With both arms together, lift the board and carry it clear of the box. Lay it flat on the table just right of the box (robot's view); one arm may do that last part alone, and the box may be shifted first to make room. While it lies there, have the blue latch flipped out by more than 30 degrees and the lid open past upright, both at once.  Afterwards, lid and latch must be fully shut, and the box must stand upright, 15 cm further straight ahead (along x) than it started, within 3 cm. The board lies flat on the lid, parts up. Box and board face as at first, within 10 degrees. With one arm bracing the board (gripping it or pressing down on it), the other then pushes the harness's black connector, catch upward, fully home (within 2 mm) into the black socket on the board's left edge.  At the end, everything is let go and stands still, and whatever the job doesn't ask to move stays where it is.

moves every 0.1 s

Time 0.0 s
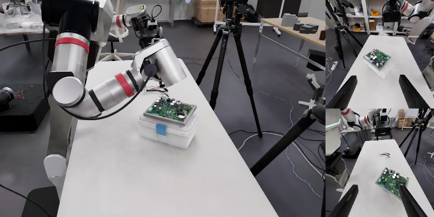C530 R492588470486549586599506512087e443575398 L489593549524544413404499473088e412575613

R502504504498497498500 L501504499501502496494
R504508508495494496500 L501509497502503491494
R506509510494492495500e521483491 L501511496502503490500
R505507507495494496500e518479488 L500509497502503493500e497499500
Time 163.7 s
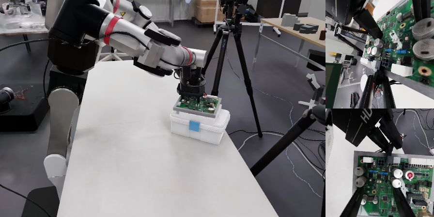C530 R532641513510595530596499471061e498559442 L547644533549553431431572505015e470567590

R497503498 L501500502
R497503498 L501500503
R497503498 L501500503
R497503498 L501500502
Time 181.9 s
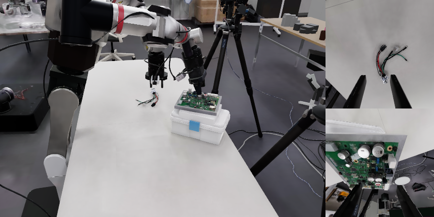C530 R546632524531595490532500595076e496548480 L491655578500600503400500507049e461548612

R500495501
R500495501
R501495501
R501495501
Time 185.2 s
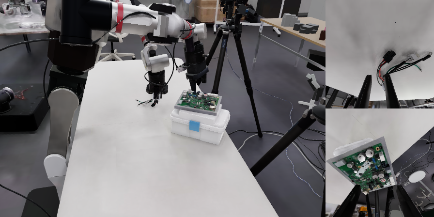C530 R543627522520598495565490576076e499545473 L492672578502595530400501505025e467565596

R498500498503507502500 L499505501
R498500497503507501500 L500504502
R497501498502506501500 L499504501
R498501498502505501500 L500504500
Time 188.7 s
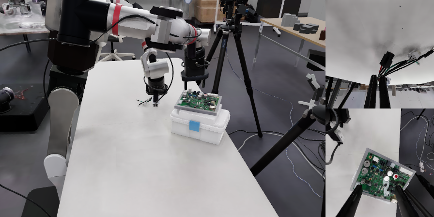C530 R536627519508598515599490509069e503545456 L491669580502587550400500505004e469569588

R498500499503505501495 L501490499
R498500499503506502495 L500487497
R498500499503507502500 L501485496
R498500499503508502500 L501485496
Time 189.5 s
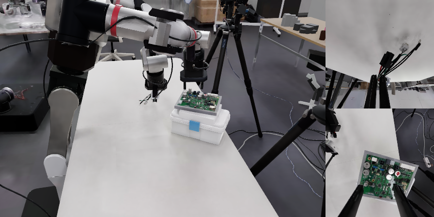C530 R535627518508597521599494491064e503546451 L490660576502587550400500505004e473563589

R498500499502505501500 L500486494
R498500499502504501500e499506494 L500487494
R499500500502504501500e499506494 L500488495e508487497
R499501499502504501500 L500489496e509486496
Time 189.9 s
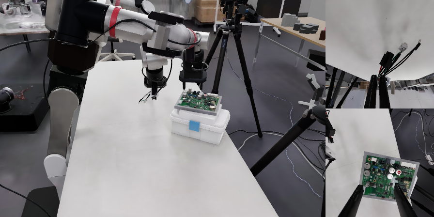C530 R534628517508597523599496485064e503547449 L490655574502587550400500504004e474559589

R499500499501503501495 L501490496
R500500499501503501495 L500491495
R499500500502503500500 L500492496
R499500500501503500500 L501492497
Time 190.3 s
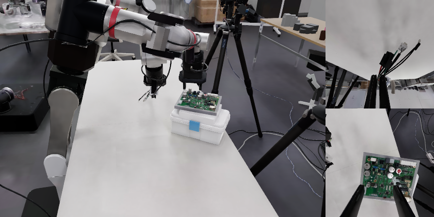C530 R534628517508596525598497480060e502547447 L489652572502587550400500505004e476557588

R499500500501502500500 L500493498e506490497
R500500500501502500500 L501493498e506489496
L501494497
R500500500501501501500 L501495497
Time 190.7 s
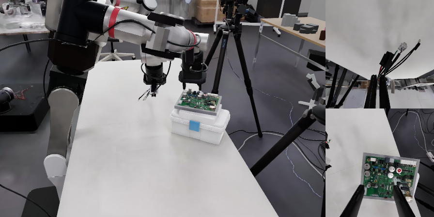C530 R533628517509596526597497478060e502547446 L489650571502587550400500504004e478554587

R500499500501502501500 L500496498
R500500500 L500496498
R499500500 L500495498
R499500500501502500500 L501495498e504492497
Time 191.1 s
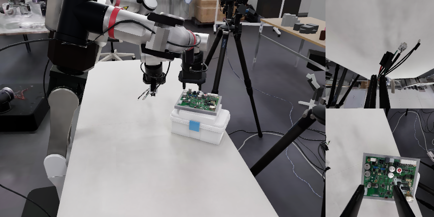C530 R533628517508596526597498476060e502548446 L489649570502587550400500504004e478553587

L501496499e505492496
L501497499
L501497498
R499500500500502501500 L501497498
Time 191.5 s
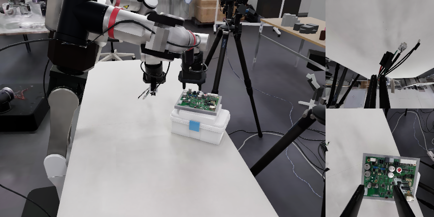C530 R533628517509596527597498475060e502548446 L489648570502587550400500504004e479551586

L500497498
L500497498
R499500500501502500500 L501496498
L501496499
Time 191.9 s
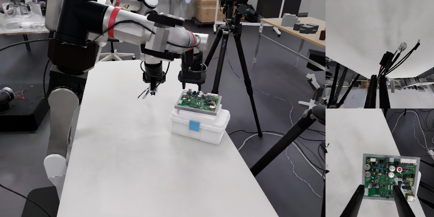C530 R533628517509596527596499473060e502548445 L489647569502587550400500505004e479551586

L501496499
L501497499
L501498500
Le503495498
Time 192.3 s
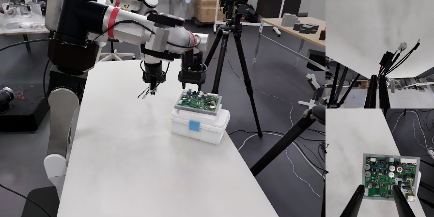C530 R533628517509596527596499472060e502548445 L489646569502587550400500505004e479551586

Le503495498
L501499499
hold
hold
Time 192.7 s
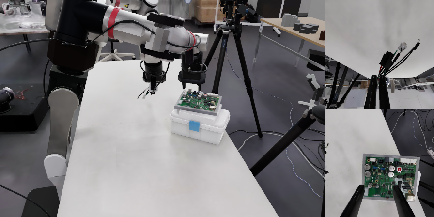C530 R533628517509596527596499472060e502548445 L489646569502587550400500504004e480549586

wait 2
L506498501497501498497
L512496502493501496497
L515494504492501494497
L515494503492501494497
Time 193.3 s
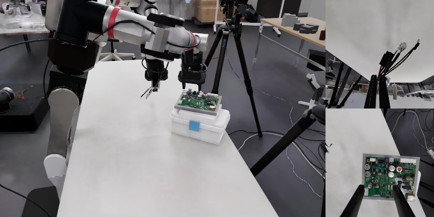C530 R533628517509596527596499472060e502548445 L493644570508590542400506506003e478546591

L509497502495501497497
L510496502495501497497
L513496501493501495497e489499518
L516494503493501494497e486500521
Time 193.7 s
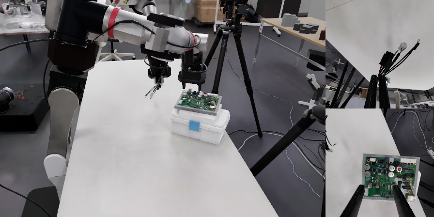C530 R533628517509596527596499472060e502548445 L498643570514593534401513507003e476544597

L512496502492501495497
L508497502495501497497
L508497503495501497497
L512496501493501496497
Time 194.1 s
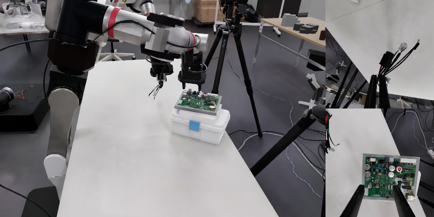C530 R533628517509596527596499472060e502548445 L501642571519595526402518507003e472543602

L515495504493501495497
L514495503492501494497e485500517
L508497503495501496497e488503513
L508497502495501497497
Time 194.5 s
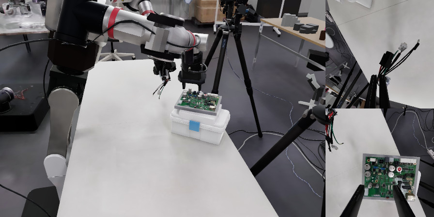C530 R533628517509596527596499472060e502548445 L507640572526595516404526506003e467542608

L513496501493501496497
L515495504493501495497
L514496504493501494497
L509497504495500496497
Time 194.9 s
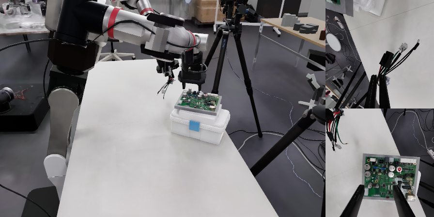C530 R533628517509596527596499472060e502548445 L512638572533594505406533505003e464540611

L509498504495500497497
L513498503493501495497
L515497505493501494497
L514497505493501495497
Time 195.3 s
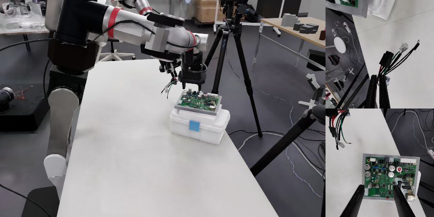C530 R533628517509596527596499472060e502548445 L517637572539592495408539503003e461539614

L515498504492501495497
L515499505492501495497
L515499505492501494497
L514499505493501494497e491506505
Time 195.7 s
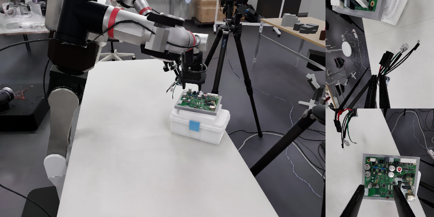C530 R533628517509596527596499472060e502548445 L523636573546587483411546500003e458540616

L514500505493501495497
L515500505492500495497
L515500506492500494497
L513502505493501495497
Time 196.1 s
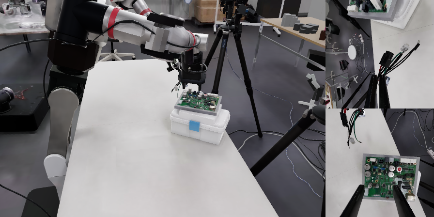C530 R533628517509596527596499472060e502548445 L528636574551582474415552495003e456542617

L514502504493501495497
L515502503492501495497
L515502504492501494497
L514501505493501494497
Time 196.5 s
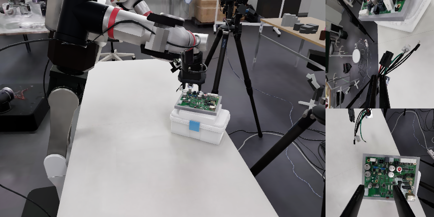C530 R533628517509596527596499472060e502548445 L535637575557573463419558490003e458544615

L514502504493501495497
L514502504493501495497
L516501504492502494497
L515502505493502495497
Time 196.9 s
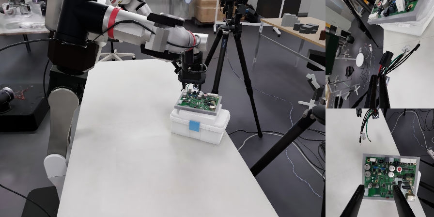C530 R533628517509596527596499472060e502548445 L540638576562563453424562484003e462547611

R500501500 L514503504493502494497
L515502502491501493497
R500502500 L513505502491501494497
L510503502494501496497
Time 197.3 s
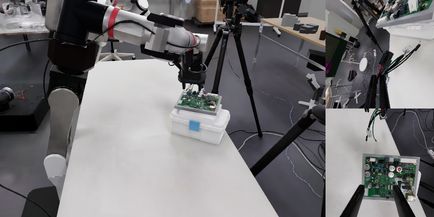C530 R533628517509596527596499472060e502548445 L546638576565552445428566478003e464555606

R500505499500501501500 L503506498497501498497e495518494
R499508499 L500508493e493516497
R498510500 L500509490499499499497
R498509500 L501507491499499498497
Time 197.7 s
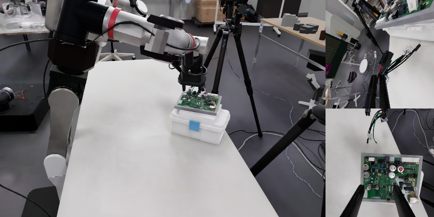C530 R533631516509596527596500471060e502549445 L547642573566549443430567476003e463561603

R499509500 L499507491
R499509500 L498507490
R499509500 L498506487
R499509499 L497506486
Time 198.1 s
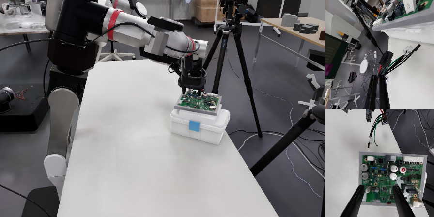C530 R533634516509596527596500471060e501551446 L546645569567548444431568476003e462564602

R499507500 L498505491
R499505500 L502503491
R500504501 L506501490
R499505501 L508499488
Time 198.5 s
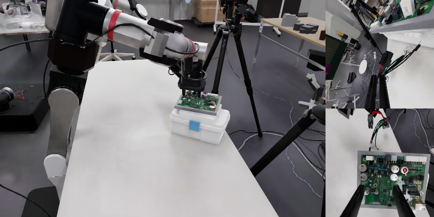C530 R533636516509596527596500471060e501552446 L546646564566549443430567476003e463565600

R499503501 L507498491
R499503500 L507499491
R500504500 L507500490
R499504500 L508499489
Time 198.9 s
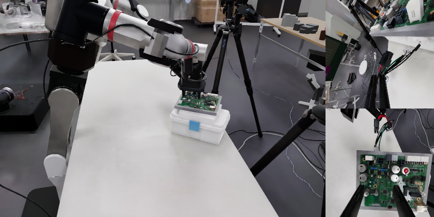C530 R533637516509596527596500471060e501553446 L549646560566549443430567476003e464566598

R499503501 L507499492
R499503501 L506499492
R499503501 L505499493
R499503500 L506499493
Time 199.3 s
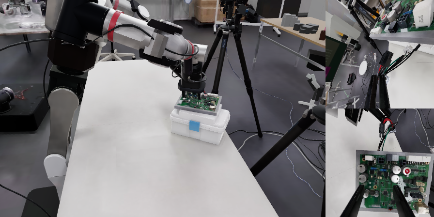C530 R533638516509596527596500471060e501553447 L551646556567549443430568476003e466567595

R500503501 L506499494
R500503501 L505499494
R499502501 L504499495
R499502500 L503499495
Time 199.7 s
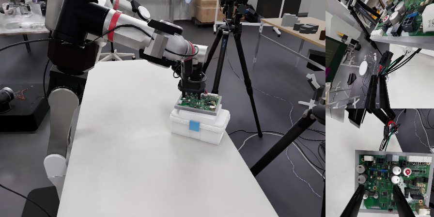C530 R533639516509596527596500471060e501554447 L552646554567549443430568476003e467567593

R499503500 L502500495
R499503501 L503499495
R499502501 L503499495
R499502501 L503499497
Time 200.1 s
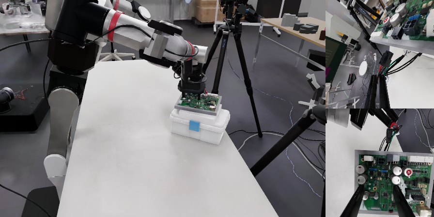C530 R533639516509596527596500471060e500554447 L553646552567549443430568476003e467567592

R499502500 L502500497
R499502501 L501500497
R499502501 L500499497
R499503501 L499499497
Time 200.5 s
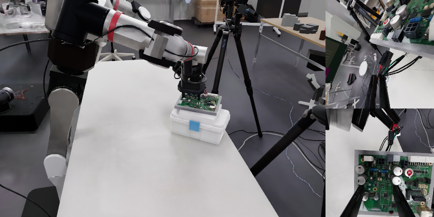C530 R533640516509596527596500471060e500554448 L553646551567548443430568476003e468567592

R500503501 L499500498
R500502501 L499501499
R499502501 L499500498
R499502501 L499500498
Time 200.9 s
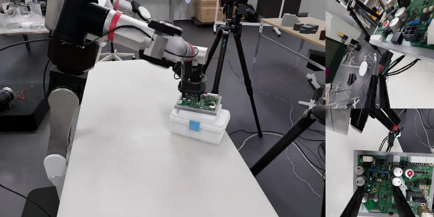C530 R533640517509596527596500471060e500555448 L553646550567548443430568476003e467568592

R499503501 L499500499
R500502501 L499501499
R499502501 L499500498
R500502501 L499500498
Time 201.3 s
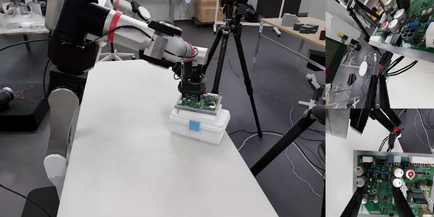C530 R533641517509596527596500471060e500555448 L553646549567548443430568476003e467568592

R499503501 L499500498
R499502500
R498502500
R498502500
R498502500
R498502500
R498502500
R498502500
R498502500
R498502500
R498502500
R498502500
R498502500
R498502500
R498502500 L499500506
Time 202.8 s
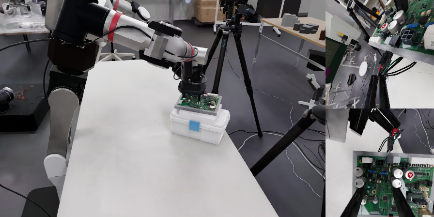C530 R533641517509596527596500471059e500555449 L552646549567548443431568476003e467568593

R498502500 L497500511
R498502500 L496500515
R498502500 L496500512
R498502500 L495500511
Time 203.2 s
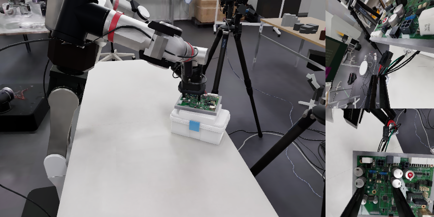C530 R533641517509596527596500471059e500555449 L551646553567548444431568476003e466567595

R498502500 L493500511
R498502500 L492500512
R498502500 L495500507
R498502500 L492500503
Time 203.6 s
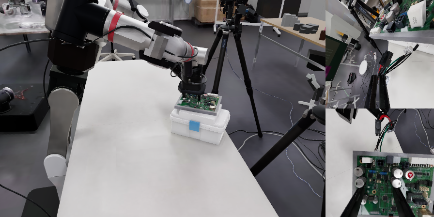C530 R533641517509596527596500471059e500555449 L548646557567548443431568476003e464566598

R498502500 L488499500
R498502500 L486500501
R498502500 L490499500
R498502500 L493499495
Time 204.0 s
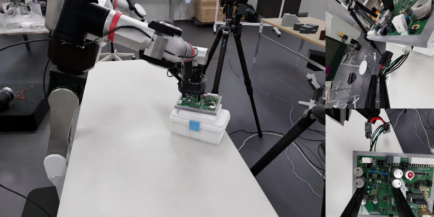C530 R533641517509596527596500471059e500555449 L544646557567549444431568476003e460566602

R498502500 L494499490
R498502500 L496499491
R498502500 L499500492
R498502500 L501500490
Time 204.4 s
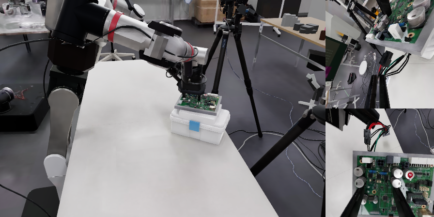C530 R533641517509596527596500471059e500555449 L543646554567549444431568476003e459566603

R498502500 L500500489
R498502500 L504500491
R498502500 L507501494
R498502500 L507500494
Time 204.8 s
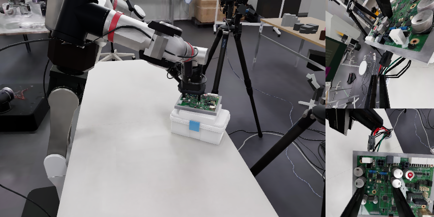C530 R533641517509596527596500471059e500555449 L544646551567549444430568476003e460567601

R498502500 L507499495
R498502500 L507499496
R498502500 L507499496
R498502500 L506500496
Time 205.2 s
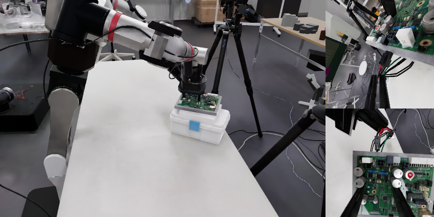C530 R533641517509596527596500471059e500555449 L547646550567549444430568476003e462567599

R498502500 L506500496
R498502500 L505500497
R498502500 L505500497
R498502500 L504500497
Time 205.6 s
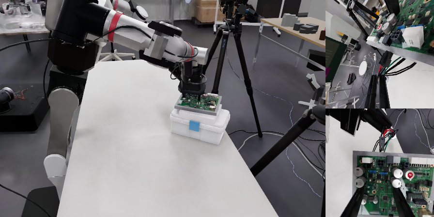C530 R533641517509596527596500471059e500555449 L548646550567549444430568476003e464568597

R498502500 L504499497
R498502500 L504499497
R498502500 L503499497
R498502500 L502500497
